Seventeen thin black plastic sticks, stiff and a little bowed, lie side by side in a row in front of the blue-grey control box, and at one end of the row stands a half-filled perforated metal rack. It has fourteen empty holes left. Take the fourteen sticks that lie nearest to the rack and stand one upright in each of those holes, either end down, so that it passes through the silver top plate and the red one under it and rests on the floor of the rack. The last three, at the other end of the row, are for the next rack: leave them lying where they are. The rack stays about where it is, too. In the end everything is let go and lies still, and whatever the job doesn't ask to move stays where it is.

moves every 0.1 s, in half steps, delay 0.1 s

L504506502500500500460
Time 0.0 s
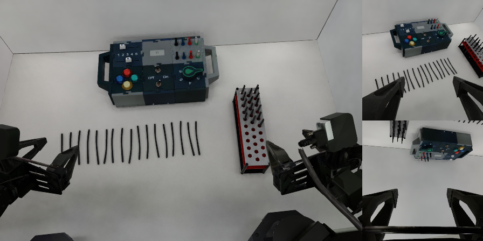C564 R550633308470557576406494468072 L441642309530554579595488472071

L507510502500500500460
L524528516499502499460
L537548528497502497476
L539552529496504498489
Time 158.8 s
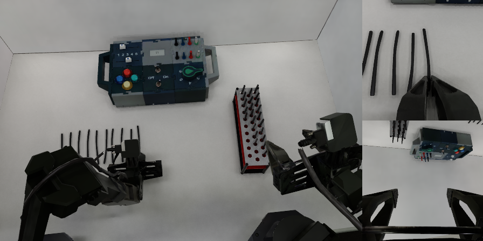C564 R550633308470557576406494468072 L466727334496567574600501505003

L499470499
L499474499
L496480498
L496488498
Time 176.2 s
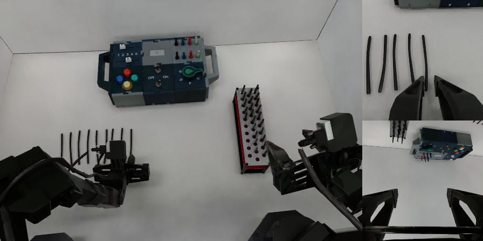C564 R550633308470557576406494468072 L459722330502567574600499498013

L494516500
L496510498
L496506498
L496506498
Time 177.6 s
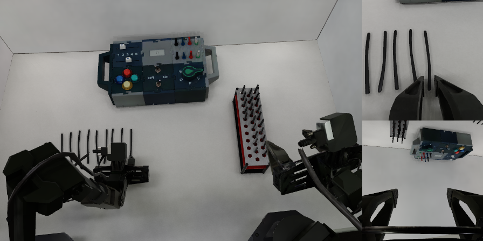C564 R550633308470557576406494468072 L458726330501567574600501498013

L501516499
L500514500
L500508500
L501506499
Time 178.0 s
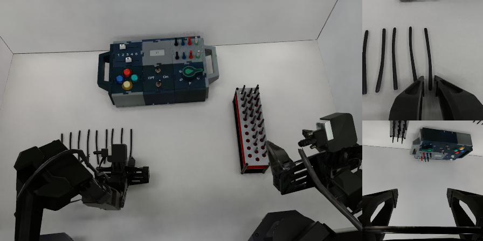C564 R550633308470557576406494468072 L458727330501566575600500498013

L500506497
L500504497
L499506496
L499506496
L500506497
L499506496
L499506496
L500506497
L499506496
L500504497
L500506497
L499506496
L499506496499500501486
L500504497499500501486
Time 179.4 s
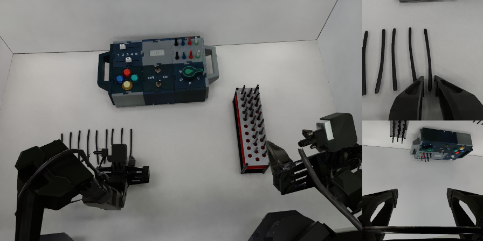C564 R550633308470557576406494468072 L458727331501566575600500499004

L503504494
L503502494
L502502496
L503502494
L503494494
L503488494
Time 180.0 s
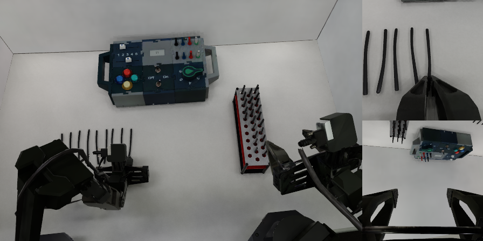C564 R550633308470557576406494468072 L458727331501566575600501499003

L502478496
L503468497
L501472499
L499482499
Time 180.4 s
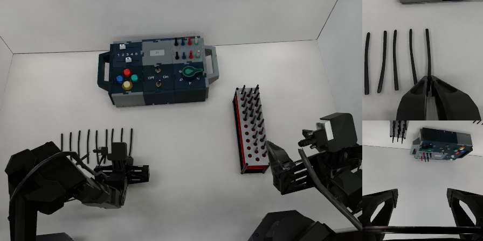C564 R550633308470557576406494468072 L458724330501567574600501498003

L499488499
L499488499
L500488500
L500492500
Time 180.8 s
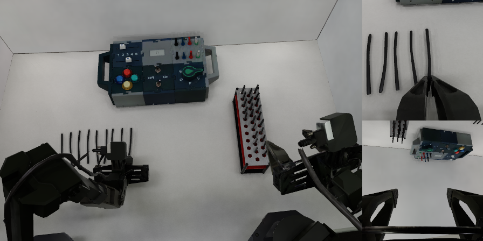C564 R550633308470557576406494468072 L458723330501567574600501498003

L500496500
hold
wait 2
L503484500499500496498
L506470500499498493498
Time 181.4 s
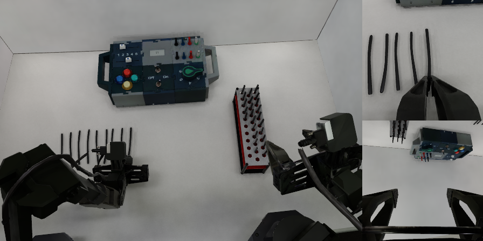C564 R550633308470557576406494468072 L458722330502567574600500498003

L518458499492494480498
L528452498488488467498
L534458498484484460498
L533466497483482459498
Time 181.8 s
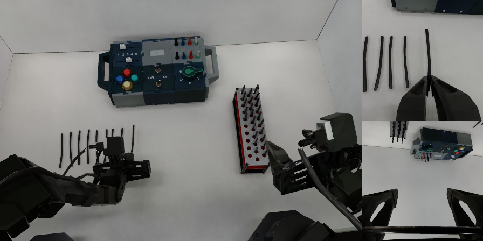C564 R550633308470557576406494468072 L463714329509570571599484503003

L540472498481484460498
L545474501480486461498
L551478504477486461498
L554480504477484461498
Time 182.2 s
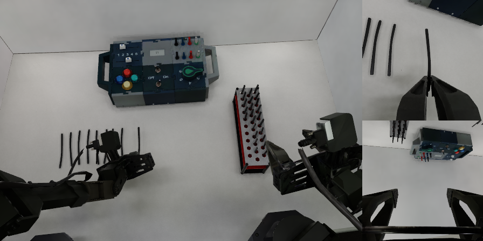C564 R550633308470557576406494468072 L470710327520576562591463516003

L555480506477484464498
L558478506475484465498
L562474507475484465498
L565470507474482464498
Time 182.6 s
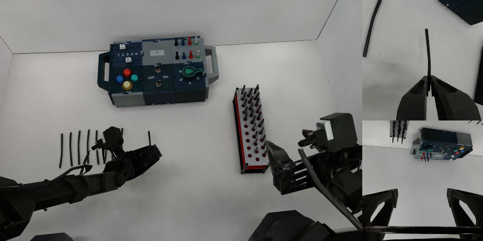C564 R550633308470557576406494468072 L479708326530580553579449532003

L566468506474482467498
L569466503473482468498
L575464503471482470498
L579464502471482470498
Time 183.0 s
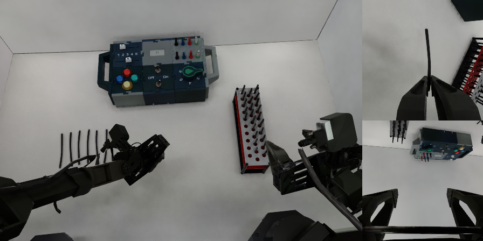C564 R550633308470557576406494468072 L489703325540581543563442552003

L582462499471482475498
L584462498471484478498
L585462497472488482498
L582464499471484481498
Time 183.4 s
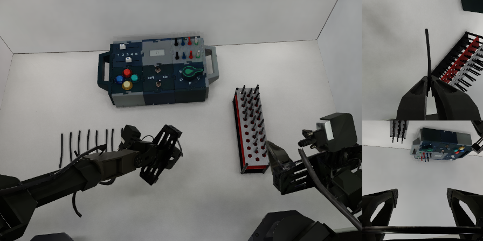C564 R550633308470557576406494468072 L502696324548581533545445570003

L558474503479488487498
L562468502479488487498
L574458502474482484498
L592446495468480481498
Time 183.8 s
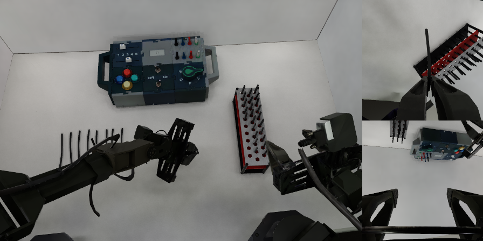C564 R550633308470557576406494468072 L513690323552581526532453583003

L596442491468480481498
L599440491467480482498
L602440491467480482498
L598450495468480484498
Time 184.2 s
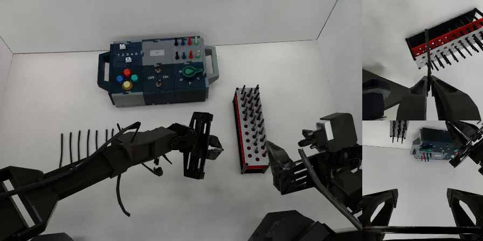C564 R550633308470557576406494468072 L529681321558579517514469594003

L588460499472480485498
L568472502479484490498
L559480507482486490498
L554486510483486491498
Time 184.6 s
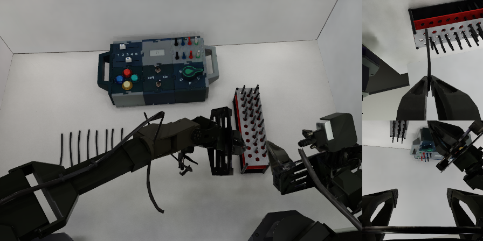C564 R550633308470557576406494468072 L541676320562577512502483598003

L549488508486488491498
L542488507487490493498
L535490508490492493498
L528488506492494494498
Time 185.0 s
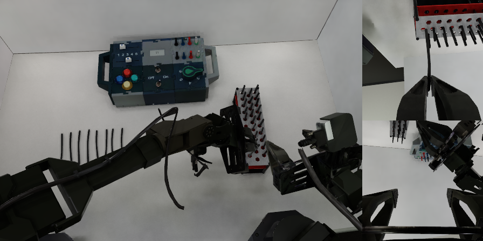C564 R550633308470557576406494468072 L547676321564576510495491599003

L524492508496494496498
L524496508496494496498
L524498505496496496498
L524500508496496496498
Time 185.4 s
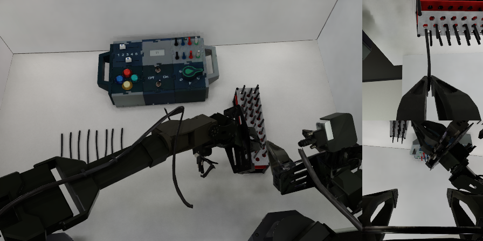C564 R550633308470557576406494468072 L549677321564576510492494600003

L520496509496496496498
L517494506
L513494505
L511490506
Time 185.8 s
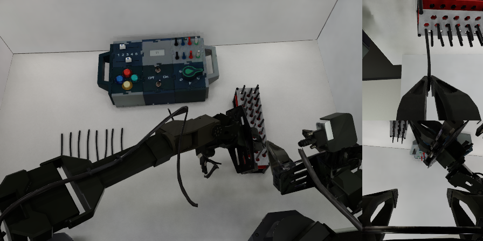C564 R550633308470557576406494468072 L550678321565576509491495600003

L508490506
L510490507
L508490506
L507492504
L503496503
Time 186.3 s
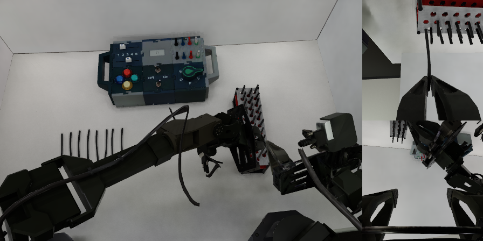C564 R550633308470557576406494468072 L551677322566575510491495599003

hold
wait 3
L499508501
L500514500
L499518499503500500498
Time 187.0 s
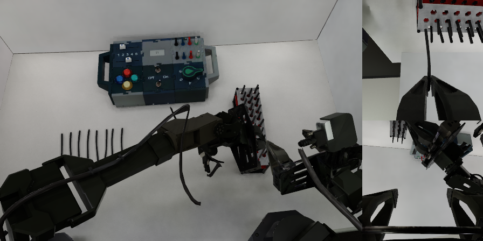C564 R550633308470557576406494468072 L552677322566575509490496599003

L497522497
L496524496
L496528493
L496524493
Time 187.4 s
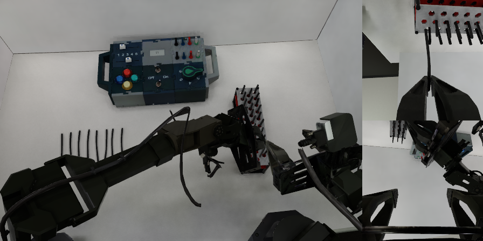C564 R550633308470557576406494468072 L552679323567574511490494599003

L495516491
L495514491
L494512494
L496510493
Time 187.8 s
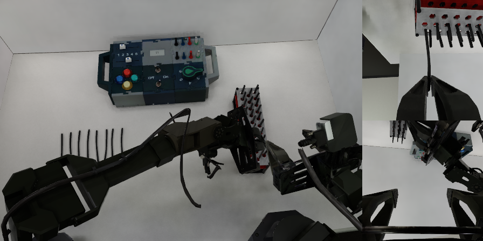C564 R550633308470557576406494468072 L552680322566574511490495599003

L496510493
L497506494
L497504497
hold
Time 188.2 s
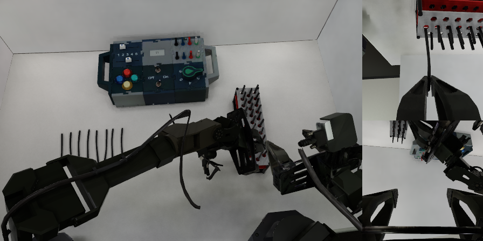C564 R550633308470557576406494468072 L552681322566575510490495599003

hold
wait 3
L500502503
L500506503
L500512503
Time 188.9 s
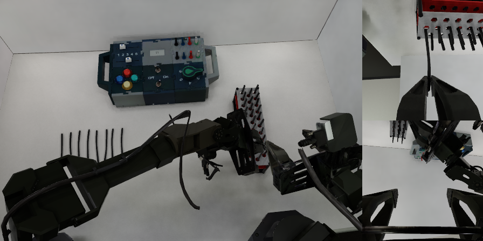C564 R550633308470557576406494468072 L552681322566574510491494599003

L499520501
L500518503
L500512503
L500510500
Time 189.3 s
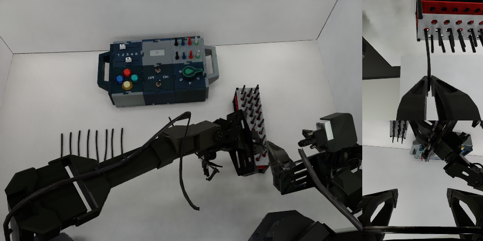C564 R550633308470557576406494468072 L552683322566574511491494599003

L499508501
L499506501
L499506501
L499506501
L499504501
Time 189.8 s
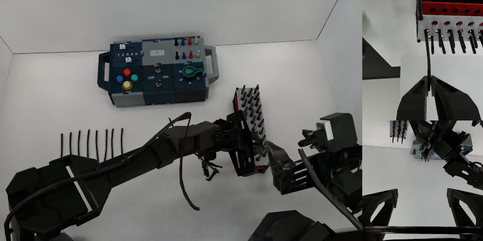C564 R550633308470557576406494468072 L552683322566574510491494599003

hold
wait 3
L499510501
L500520503
L499526501
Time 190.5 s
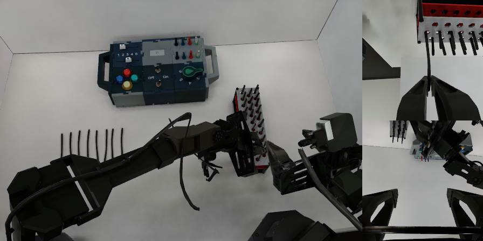C564 R550633308470557576406494468072 L552685321566575510491494599003

L500526503
L499530501
L500532503
L500534503
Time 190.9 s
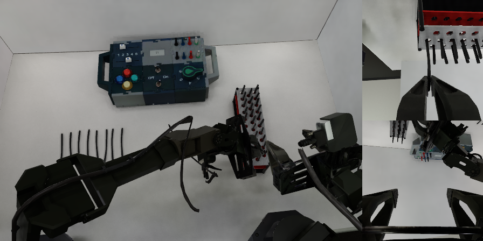C564 R550633308470557576406494468072 L552690321566575510491494599003

L499536501
L499526501
L499522501
L500520503
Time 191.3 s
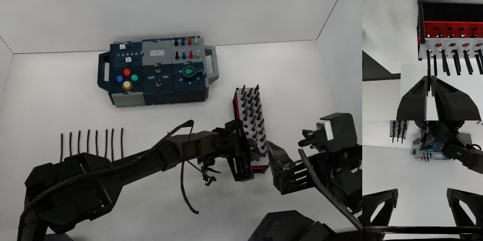C564 R550633308470557576406494468072 L552695321566575510491494599003

L500520503
L500518500
L499514501
L499512501
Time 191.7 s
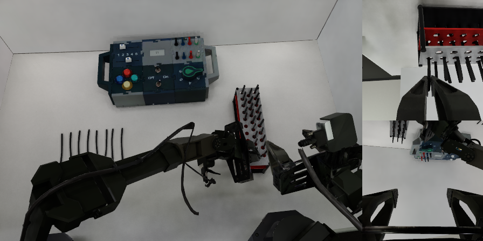C564 R550633308470557576406494468072 L552699321566575510491495599003

L499514501
L499516501
L499510501
L499504501
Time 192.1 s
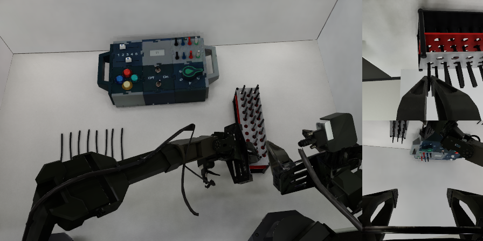C564 R550633308470557576406494468072 L552701322566575510491495599003

hold
hold
L499500501500500500514
L499500501500500500507
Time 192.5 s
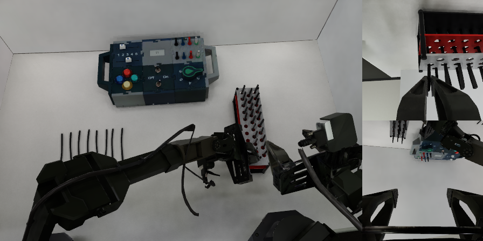C564 R550633308470557576406494468072 L552701322566574510491495599005

hold
hold
L490492498503500500505
L482486498504500502506
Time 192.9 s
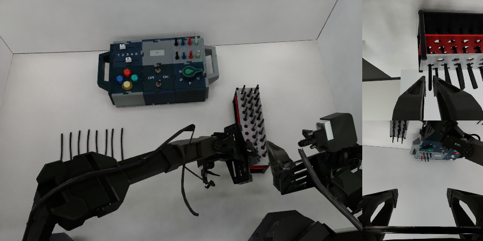C564 R550633308470557576406494468072 L551702321565575510491495599010

L456484503511506506500
L439478508518512508500
L426492512527516511500
L422506511529518513500
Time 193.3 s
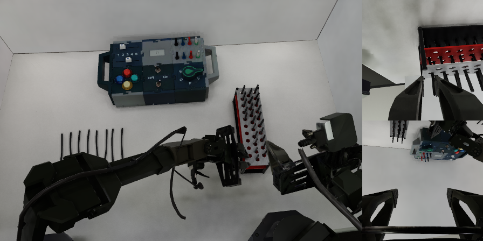C564 R550633308470557576406494468072 L542703321561578512499486599014

L445506508521512510500
L445506506521512510500
L436510505524516513500
L440508507522514512500
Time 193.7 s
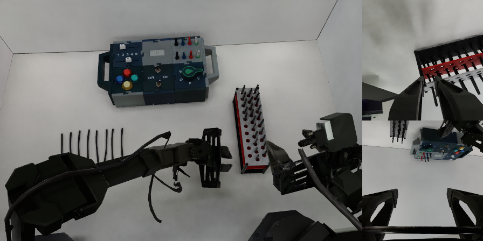C564 R550633308470557576406494468072 L531707321556581516511473596014

L436508511522512512500
L430510508524514513500
L438508510522512512500
L433510511522512515500
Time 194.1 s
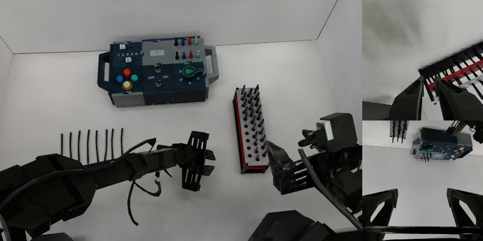C564 R550633308470557576406494468072 L519711321551583522523463590014

L428512508525514518500
L442510508519512515500
L439508511521512516500
L430510508524516519500
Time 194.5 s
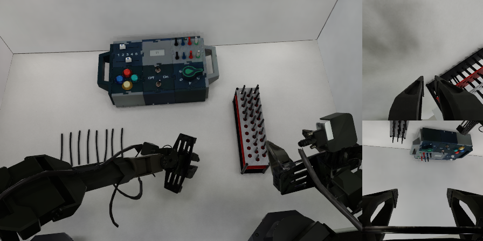C564 R550633308470557576406494468072 L509714322544585528534455583014

L446506507519512515500
L443504507521514516500
L432506507525518520500
L421504509529520528500
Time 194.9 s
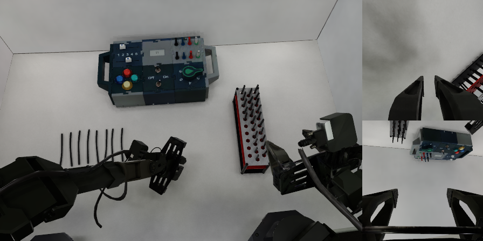C564 R550633308470557576406494468072 L498716322537586535547450573014

L418502512530520529500
L420500512528516529500
L423498512526514530500
L426496512525514532500
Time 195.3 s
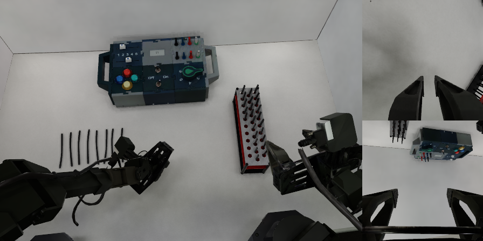C564 R550633308470557576406494468072 L484717324527585545565449556014

L426496509525514532500
L428496511523514533500
L432494512525516535500
L435494512523516536500
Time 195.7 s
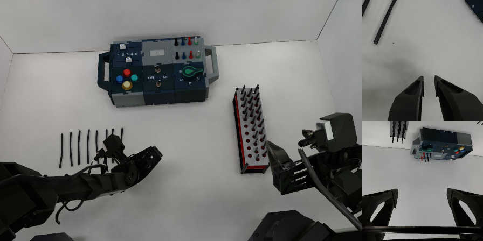C564 R550633308470557576406494468072 L472717326515582555580457542014

L437494513522514537500
L440498513519514537500
L443500513519514537500
L445508511516514540500
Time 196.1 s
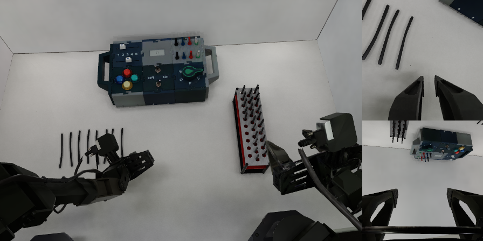C564 R550633308470557576406494468072 L463716328504576564591471529014

L445516508515514541500
L462514503508508528500
L470518503506506524500
L472522502506508524500
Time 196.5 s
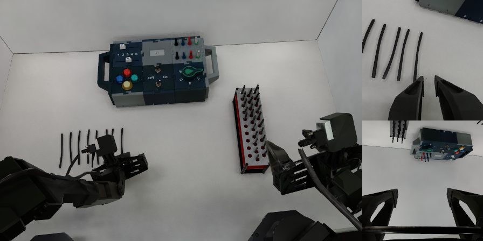C564 R550633308470557576406494468072 L457717330495572570597486522014

L473522504508508526500
L480520502505508520500
L487520501502506514500
L493520501501506510500
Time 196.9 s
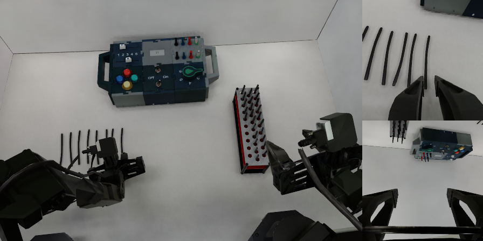C564 R550633308470557576406494468072 L453720331489568572598496518014

L496520504501504507500
L498520504500504506500
L500516508
L500510506
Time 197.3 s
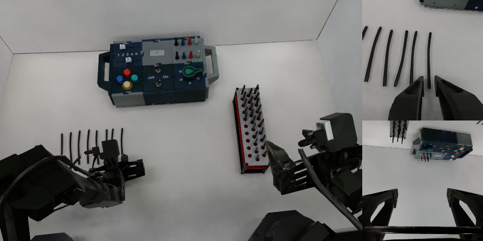C564 R550633308470557576406494468072 L453723331489568572599500515014

L500504506
L498502504
L501502504
L500502503
hold
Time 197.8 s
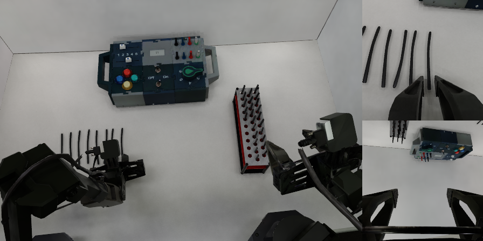C564 R550633308470557576406494468072 L453724331489568573599500515014

hold
hold
hold
L501508501
L500512503
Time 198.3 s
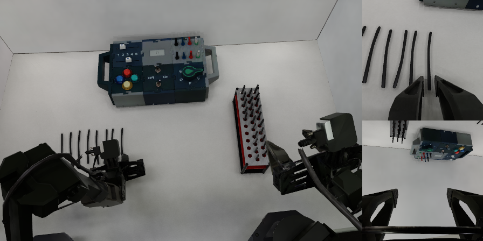C564 R550633308470557576406494468072 L453724331489568573599500516014

L501516501
L500516503
L500516500
L500512500
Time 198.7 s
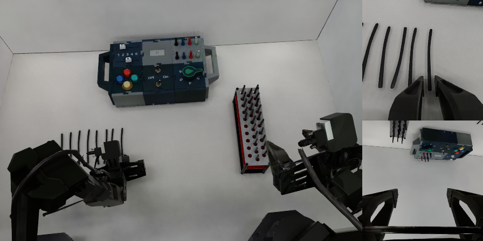C564 R550633308470557576406494468072 L453727331488568573599500516014

L500506500
L500504500
L500506497
L500506497
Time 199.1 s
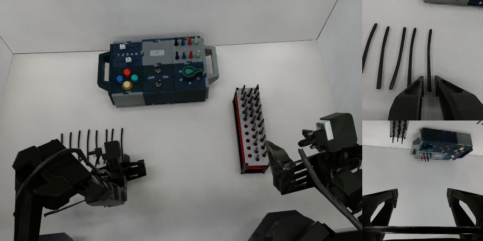C564 R550633308470557576406494468072 L453727332489567573599500516014

L500506497
L497504497
L500504497
L499504496
L497504497
L499504499
L499504496
L499504496
L499504499
L499504496
L499504496499500501485
L499506496499500501485
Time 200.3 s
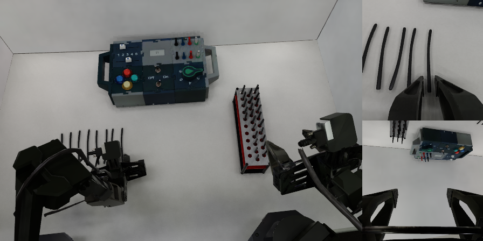C564 R550633308470557576406494468072 L452727332488567573599500516005

L503504497499500501495
L503504497
L503504497
L502504496
